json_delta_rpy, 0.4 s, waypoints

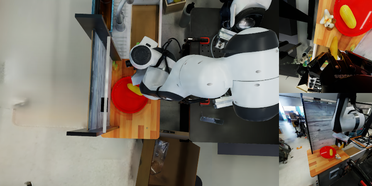R 558 -31 78, 1 -15 -99, 95 32 -4, 31. Camera 547 225 1275, 1 -9 -100, -100 -7 0

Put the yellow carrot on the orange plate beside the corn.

{"arm": {"position": {"x": 35.6, "y": 147.0, "z": 0.0}, "rotation": {"roll": -0.2, "pitch": -2.0, "yaw": 25.1}, "grip": 0.00}}
